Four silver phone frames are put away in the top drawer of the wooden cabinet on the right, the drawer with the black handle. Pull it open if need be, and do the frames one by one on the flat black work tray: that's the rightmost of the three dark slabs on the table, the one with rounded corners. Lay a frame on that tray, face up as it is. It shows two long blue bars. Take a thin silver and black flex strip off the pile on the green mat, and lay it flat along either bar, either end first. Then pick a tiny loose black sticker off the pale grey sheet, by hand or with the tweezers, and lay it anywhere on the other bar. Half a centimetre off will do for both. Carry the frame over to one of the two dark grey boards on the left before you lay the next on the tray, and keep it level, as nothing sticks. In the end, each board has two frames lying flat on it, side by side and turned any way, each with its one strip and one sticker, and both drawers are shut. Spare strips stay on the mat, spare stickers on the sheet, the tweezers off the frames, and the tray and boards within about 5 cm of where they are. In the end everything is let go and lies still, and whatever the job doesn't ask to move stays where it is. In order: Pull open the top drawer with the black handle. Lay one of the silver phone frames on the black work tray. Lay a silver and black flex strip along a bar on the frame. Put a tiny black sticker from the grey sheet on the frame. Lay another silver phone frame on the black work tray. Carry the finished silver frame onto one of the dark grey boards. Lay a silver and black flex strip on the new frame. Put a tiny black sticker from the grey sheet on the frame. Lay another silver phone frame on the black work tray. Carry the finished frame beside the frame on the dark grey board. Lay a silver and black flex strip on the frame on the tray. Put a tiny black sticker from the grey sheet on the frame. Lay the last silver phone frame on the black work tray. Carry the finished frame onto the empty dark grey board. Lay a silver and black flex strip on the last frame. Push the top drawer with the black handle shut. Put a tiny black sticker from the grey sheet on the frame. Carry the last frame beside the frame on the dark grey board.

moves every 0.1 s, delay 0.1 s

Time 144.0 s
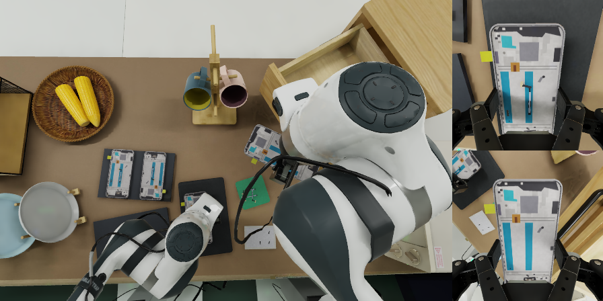C581 R534638268503600501547498588076e591590166 L482709227499600502599501513076e422586142

R456549454500534503490 L414489467498498499490
R459552456500534503490 L409491464498498499490
R460553457500534503490 L408490463499498498490
R459554458500533503490 L414489464499498498490
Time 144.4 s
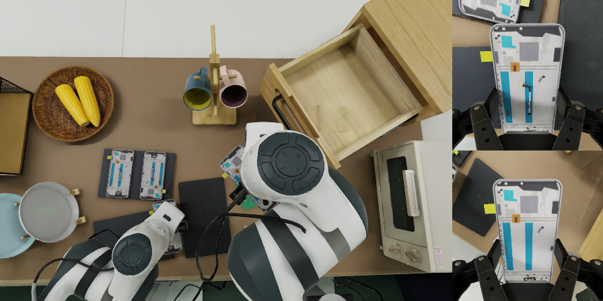C581 R520654255503600501574497567076e590588160 L457709221498600500599502517076e414585127

R458554458500533503490 L418489465
R457555458500531503490 L430494470500500499490
R456555459500530503490 L440500475
R454558460500527503490 L459512481
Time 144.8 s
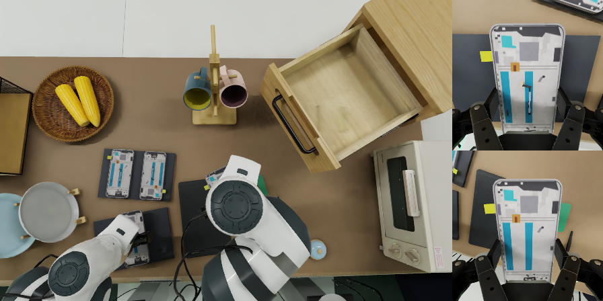C581 R506673243503600501592497540076e587587158 L432708212500600500598500520076e407587111

R453561462500524502490 L474521487
R460565470500518502490 L487520495
R467567479500513501490 L494517501
R479561491500508501490 L497509505
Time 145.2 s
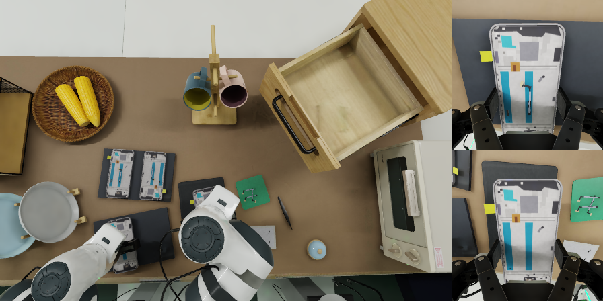C581 R493692229501600500598499518076e583589159 L424714206500600499598500521076e406589106

R488553499500505500490 L498503507
R493541505 L498500508
R496531507 L498498508
R496522507 L498498508
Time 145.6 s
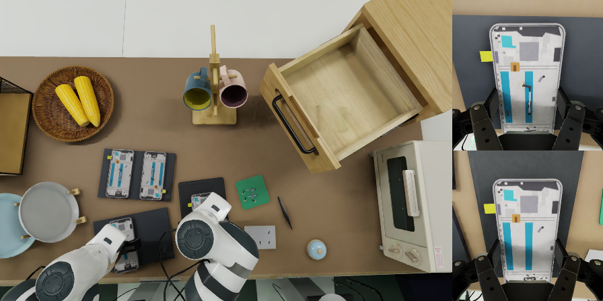C581 R490709226501600499599499513076e579593165 L424717206500600499598500521076e406588107

R497517507 L498497508
R497510507 L498497507
R498505506 L499497506
R498501506 L500498505
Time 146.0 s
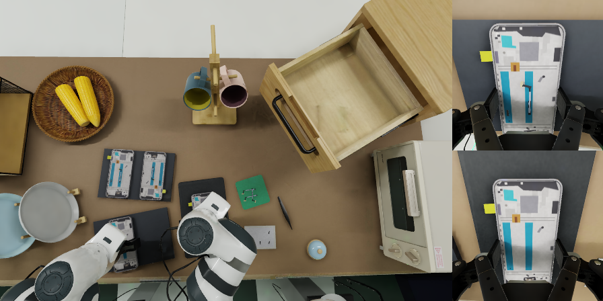C581 R490714227501600499599499513076e577594167 L424716207500600500598500519076e406588108

R498499506 L501499503
R498499507
R498499507
R498499506
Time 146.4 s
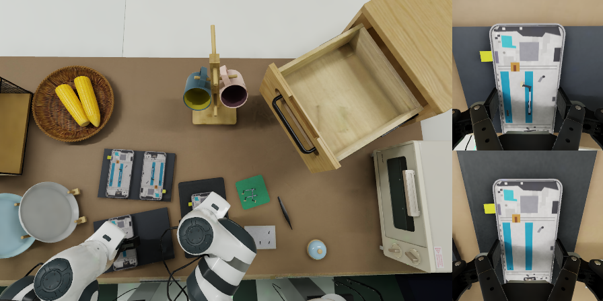C581 R490715227501600499599499513076e577595167 L423716208499600500598501519076e406588109

R498498504 L501499498
R498498503 L501499498
R498499502 L501499498
L501499498
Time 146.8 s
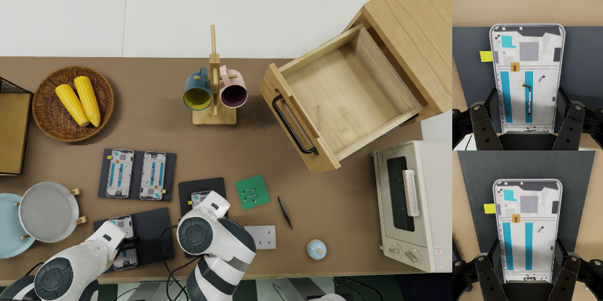C581 R489714228501600501599499512076e576595167 L423716208499600500598501519076e406588110

L501499498
L500499498
hold
hold
hold
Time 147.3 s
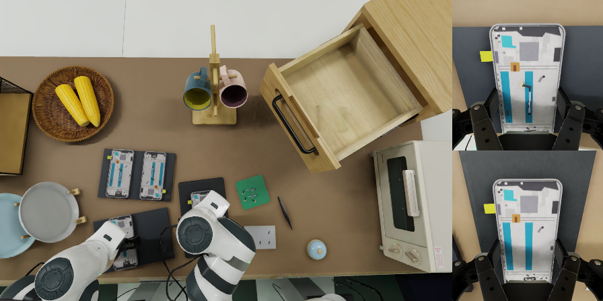C581 R489714228501600501599499512076e576595167 L424716208499600500598501518076e406588110

hold
L500499498
L500500498
L500500498
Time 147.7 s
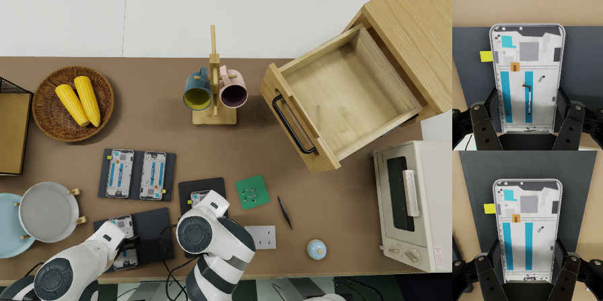C581 R489714228501600500599499512076e576595168 L424716208500600500598500518076e406588109

hold
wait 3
L500502499
L500503499
L500504500
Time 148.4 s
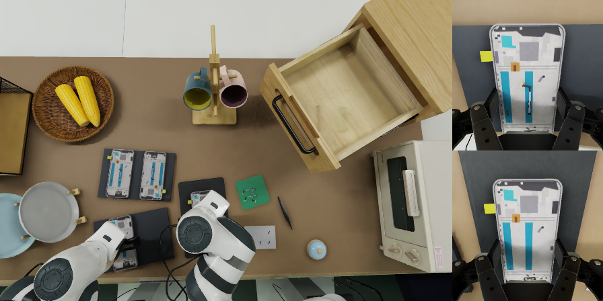C581 R489714228501600500599499512076e576595168 L424716208499600499598501518076e406588109

L500506502
R500501500 L500506503
R500503500 L500506504
R500507500 L501507504
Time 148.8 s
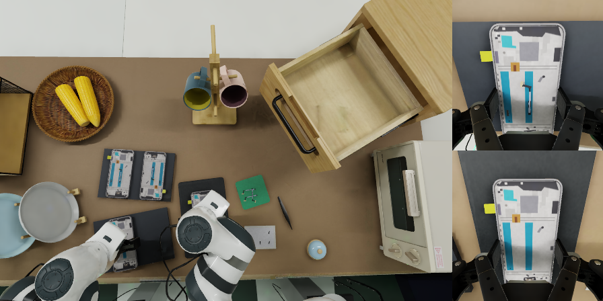C581 R489714228501600500599499512076e576595168 L424717207499600499598501518076e406588109

R499510500 L501508505
R499511500 L501508505
R498511501 L501508506
R498509501 L501507507502499500514
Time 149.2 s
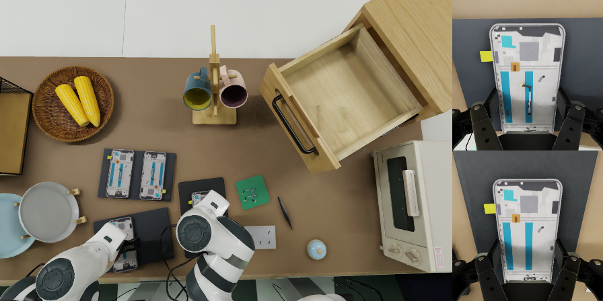C581 R490716228502600500599498513076e576596168 L423717206499600498598501518076e406588109

R497507501 L501506507502499499512
R497505501 L501506507502499499512
R497505502 L501505507
R497504502 L501500505
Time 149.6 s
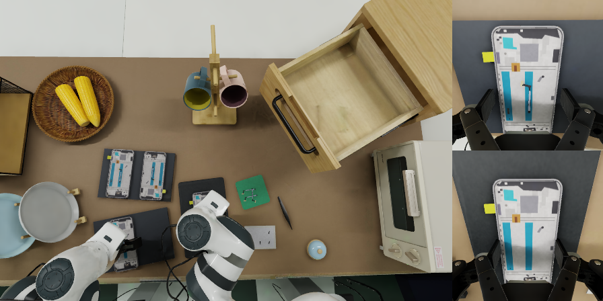C581 R490718228503600499599497513076e575596169 L423718207500600499598500519088e406588110

R497504502 L501493503
R497503502501500503514 L501476502
R497503502501500503512 L501460502
R497503502501500503512 L501446500
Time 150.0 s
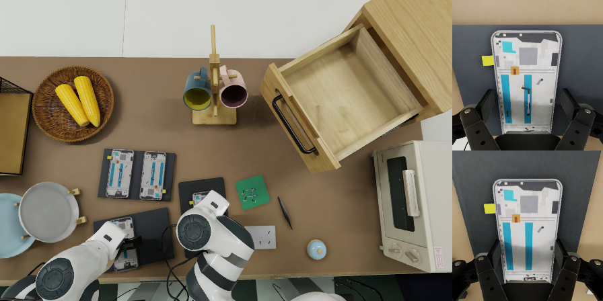C581 R490718228502600499599498513083e575596169 L423716208500600500598500519088e406588108

R498503501501500502505 L501437497
R499498500 L501446495
R500493500 L501457494
R503480501 L501473493
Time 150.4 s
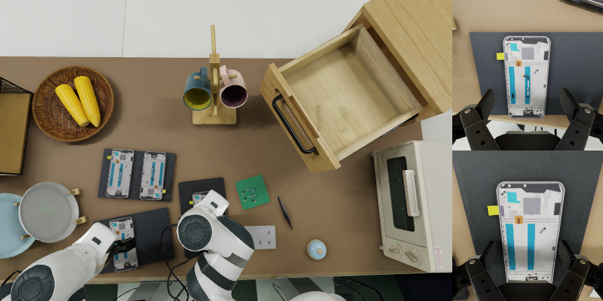C581 R489718228501600500599499513088e575596169 L423703209500600501598500519088e404591100

R506468502 L502484493
R516468505500506500500 L502491494
R527472507499513500500 L502493494
R539481508498525500500 L502493495
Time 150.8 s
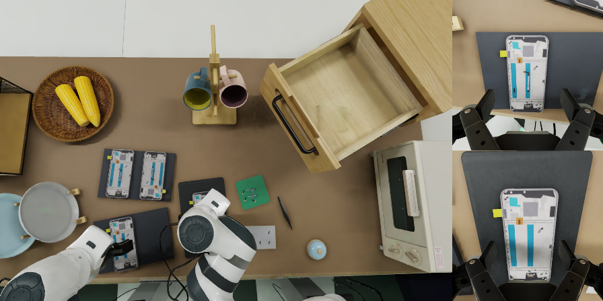C581 R490713231500600502599500510088e577595167 L423699209500600502598499519088e403593097

R546490508497534499500 L502493495
R549495507497542499460 L503493496
R547497506497546500460 L503494498
R544497506497550501460 L503496498
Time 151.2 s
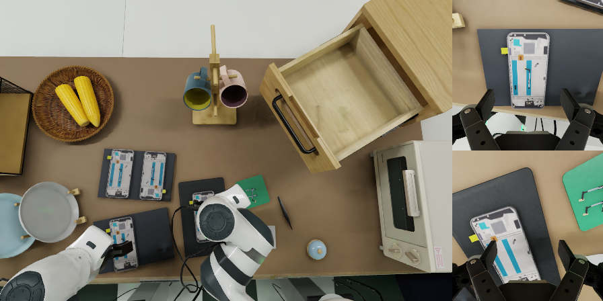C581 R501711237501600502597499476078e581592165 L423698208500600500598500519088e403593097

R542496506498551501460 L502499499
R541496507499552502460
R540496507499552502466
R539496507499549502477
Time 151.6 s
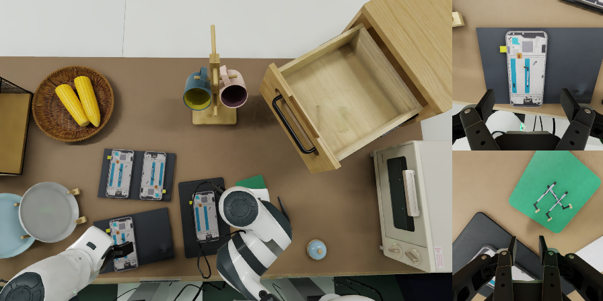C581 R514712242502600501573499431028e584590164 L424697208500600500598500519088e404593096

R538496507500546502493
R535497506500538502500
R531497505499531503500
R524496502499522503500
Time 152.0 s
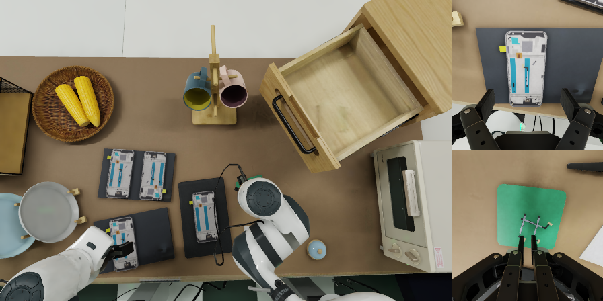C581 R525712247503600501536499407013e587589163 L424697208500600500598500519088e404593096

R517496500499515503500
R509495496499509503500
R503495494499505503500
R500495493499503502500
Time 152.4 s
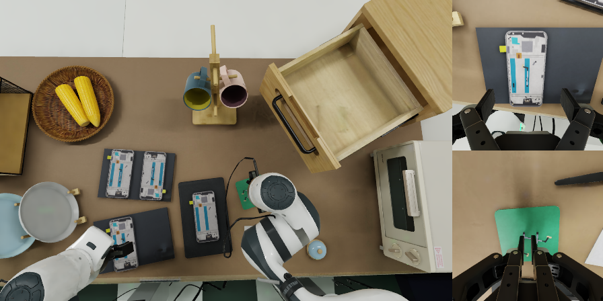C581 R531713249502600500522500403013e588589162 L424697208500600500598500519088e404593096

R499495493499502502500
R499495493499502502500
R499495493
R500495494
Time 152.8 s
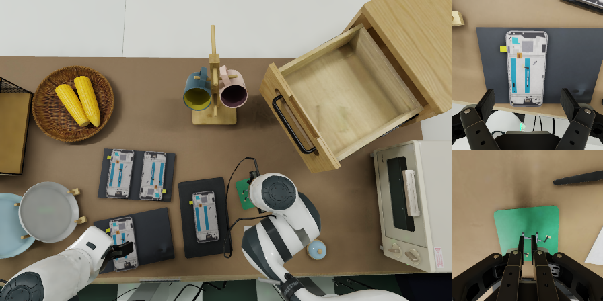C581 R531712249502600500521500402013e589589162 L424697208500600500598500520088e404593096

R500496495
R500498497
R500500498
hold
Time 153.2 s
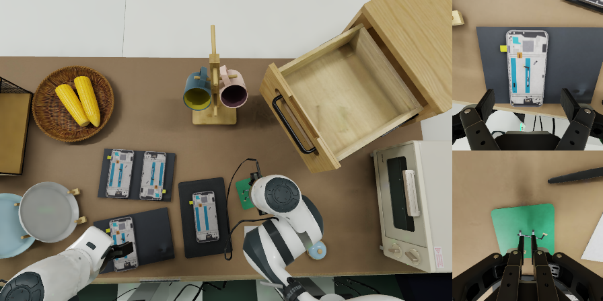C581 R531711247500600500519500402013e589588160 L424697207500600500598500520088e404593096

hold
hold
hold
hold
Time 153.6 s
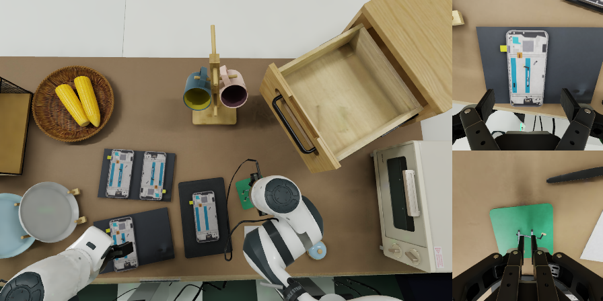C581 R531711247500600500520499402013e589588160 L424697207500600500598500520088e404593096

hold
R503501500
R506502498
R507508497
R508512496
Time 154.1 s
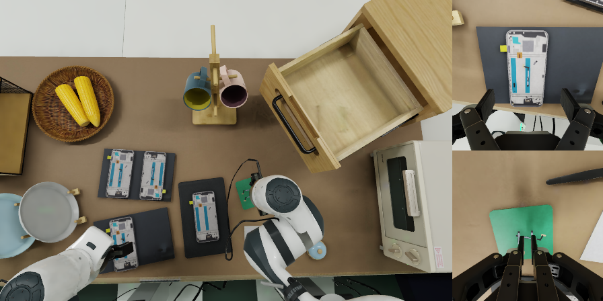C581 R532712247501600499519499402013e590588160 L424697207500600500598500520088e404593096

R505513497
R503512499
R500508501
R499506502
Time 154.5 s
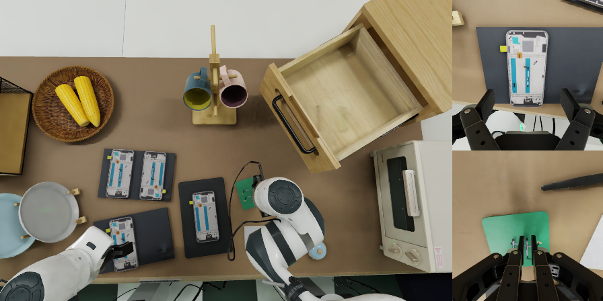C581 R534715245501600499519498402013e590588160 L424697208500600500598500519088e404593096

R499504503
R498504503
R498503503
R498503503
R499505503
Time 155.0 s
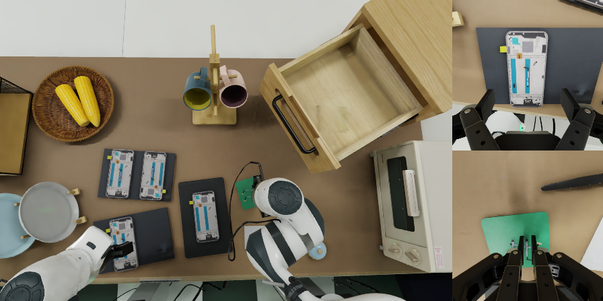C581 R534715245501600499519499402013e590588161 L424697208500600500598500519088e404593096

R499506503
R499506502
R499505502
R500504502
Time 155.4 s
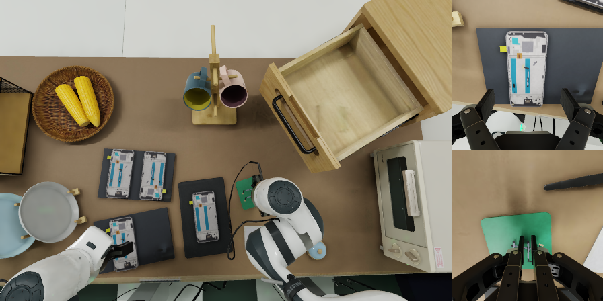C581 R533717246500600499520499402013e589588162 L424697208500600500598500519088e404593096

R500503501
R500502501
R501502500
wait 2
R501502500500500500488
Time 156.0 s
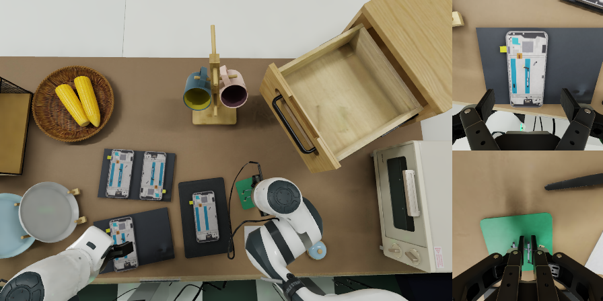C581 R533717246500600499520499402013e589588162 L424697208500600500598500519088e404593096

R501502500500500500488
R501502499500500500488
R501501499
R501496499
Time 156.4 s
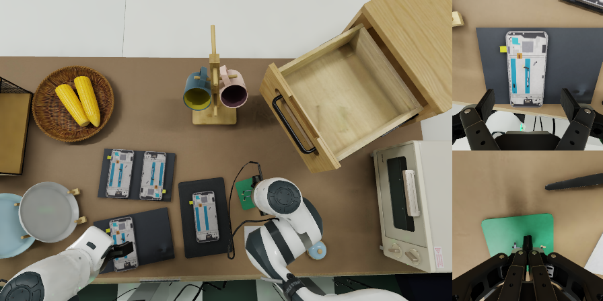C581 R533717246500600499520499402001e589588162 L424697208500600500598500519088e404593096

R501491499
R501479499500497500499
R500467499500495500499
R491463496500487500499
R482462492499480499499
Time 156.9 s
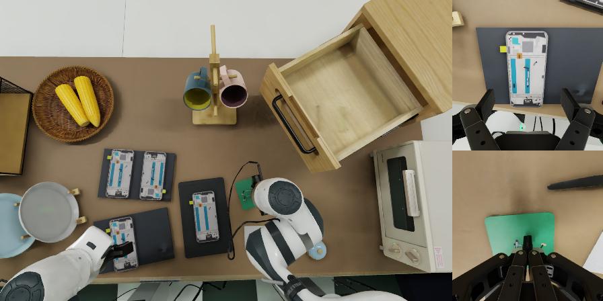C581 R533715246500600501524501403001e589588161 L424697208500600500598500519088e404593096

R469471486499470499499
R460480483498462498499
R456488482498456498499
R455492484498452497499
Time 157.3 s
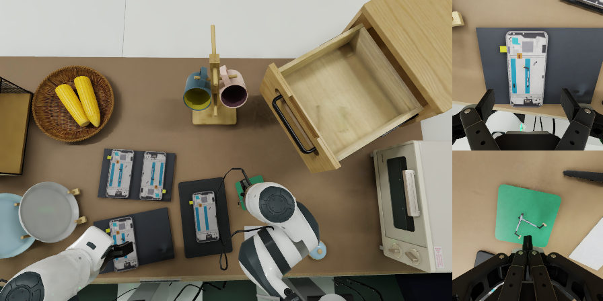C581 R524708243499600502552502415001e589587158 L424697208500600500598500519088e404593096

R456494487499450497499
R457496490499449497499
R457496491499449496499
R457496492500449496499
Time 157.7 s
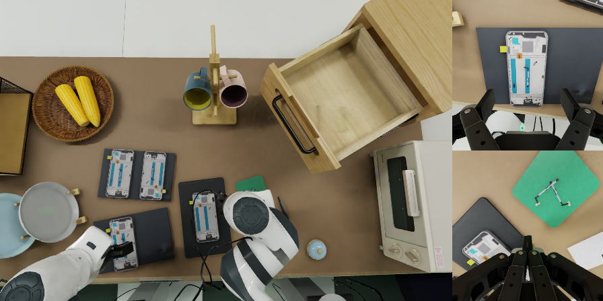C581 R510708238497600501587503451001e586589160 L424697208500600500598500519088e404593096

R456496492500453496499
R455497492500457496499
R460504494501468495499
R465512496501477495499
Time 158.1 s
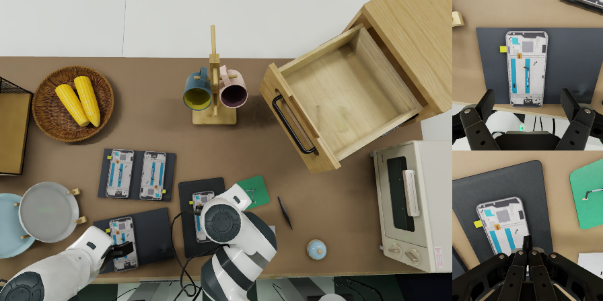C581 R497708233496600500600504496001e581591164 L424697208500600500598500519088e404593096

R478516500500487495499
R488516503500493496499
R495509507501496497499
R498501508502498497499
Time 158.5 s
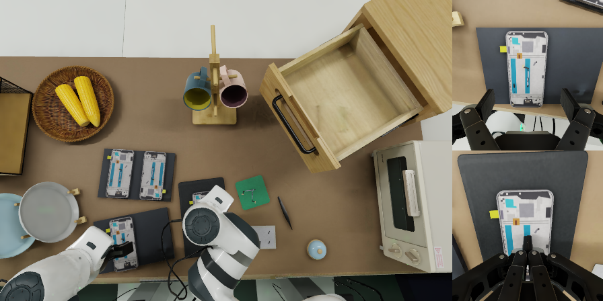C581 R490715231498600498599502511001e577595168 L424697208500600500598500519088e404593096

R498496508503498498499
R498494508503499498499
R498495507502499498499
R498495507502499498499
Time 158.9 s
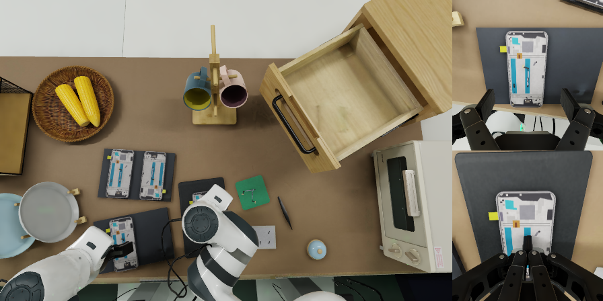C581 R490714232499600499599502512001e576595169 L424697208500600500598500519088e404593096

R499496505
R500497503
hold
R501499498
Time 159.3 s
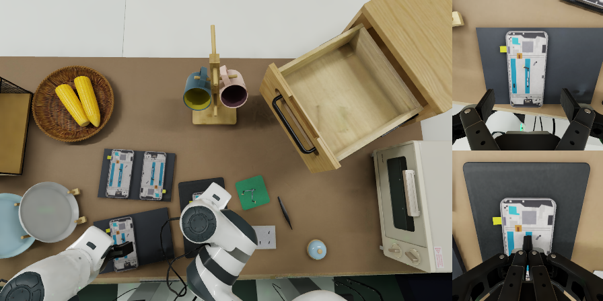C581 R489714233499600500599501513001e576596169 L424697208500600500598500519088e404593096

R501500498
R501500498
hold
hold
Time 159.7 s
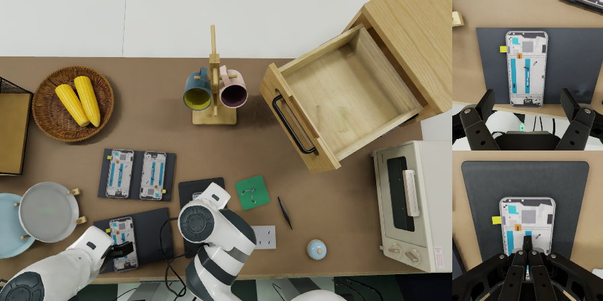C581 R489714233500600500599500513001e576596169 L424697208500600500598500519088e404593096

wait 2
R500501500
hold
R500503500
R500504500
R500504500
R500504500
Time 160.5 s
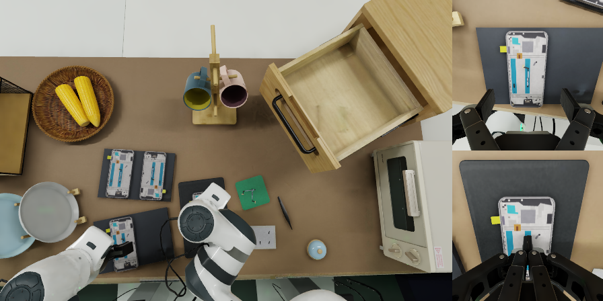C581 R490714233500600500599500512001e576596169 L424697208500600500598500519088e404593096

R499503500
R499502501
hold
hold
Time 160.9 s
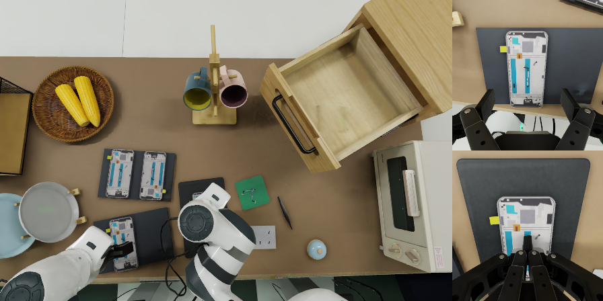C581 R490715233501600499599499512001e576596170 L424697208500600500598500519088e404593096

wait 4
R499501501501500500517
R499501501501500500517
R499496501501500500516
R499491501
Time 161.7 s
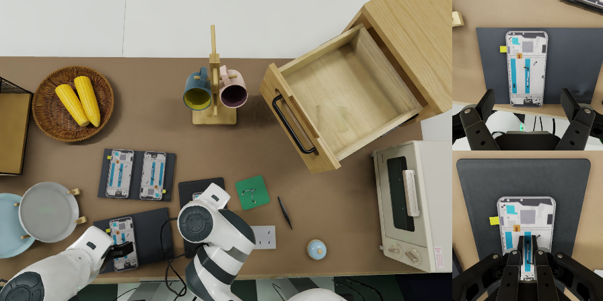C581 R489715233501600500599499512018e575596169 L424697208500600500598500519088e404593096

R502476501
R505463501
R518450503498494497500
R531442505496488493500
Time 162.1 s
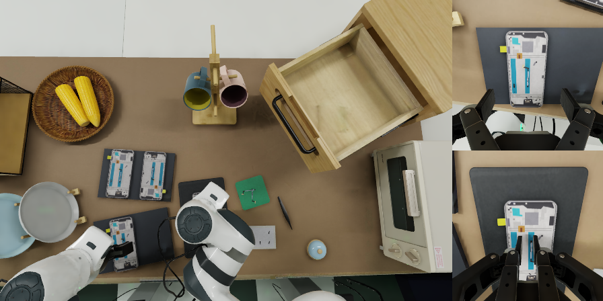C581 R488710234500600502599500513018e576596169 L424697208500600500598500519088e404593096

R543442508493477489500
R549445511491469486500
R549452512489463484482
R547457513488459482482
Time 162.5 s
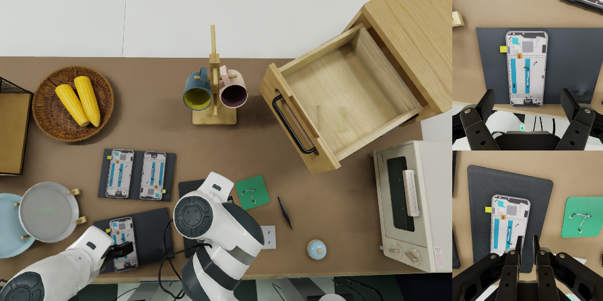C581 R499695238511599499594490533018e579593166 L424697208500600500598500519088e404593096

R543461512488457481483
R539464512487456480500
R536467512486456480500
R534468512486456480500
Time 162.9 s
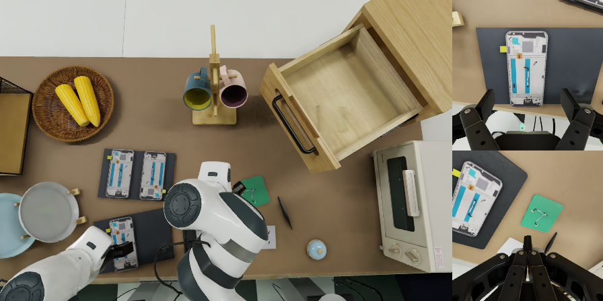C581 R512683243531595500569478569000e579593167 L424697208500600500598500519088e404593096

R533467512486455480500
R533466511486455479500
R534464510486456479500
R536463510486456479500
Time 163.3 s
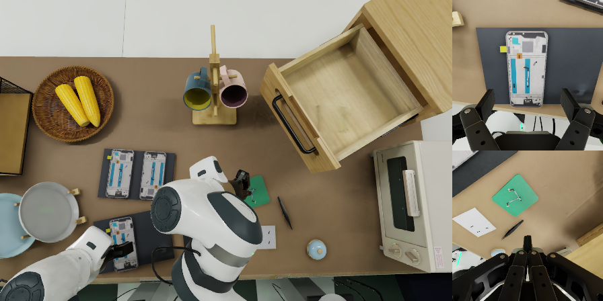C581 R522674249549587509526476593000e578594167 L424697208500600500598500519088e404593096

R540459510486457479500
R545457508487458480500
R553456508487460480500
R559456510488461481500
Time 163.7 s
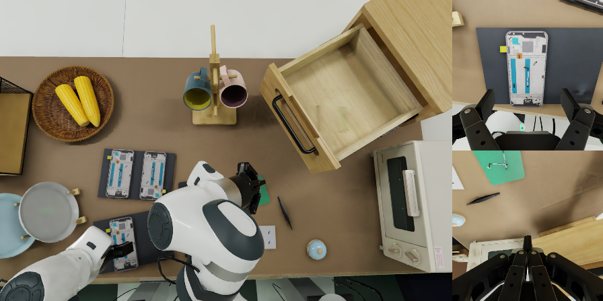C581 R531664256559577523481485597000e580592164 L424697208500600500598500519088e404593096

R565463516491470486500
R570470520494479491500
R567481519496487495500
R561490518497492497500
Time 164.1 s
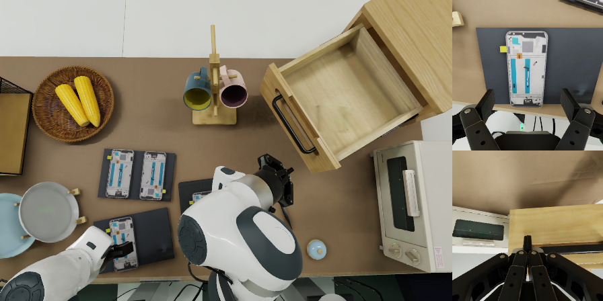C581 R550651265561571535453497588000e588587155 L424697208500600500598500519088e404593096

R545497511497495498500
R532500505497496499500
R518501499498496499500
R510500496498496499500
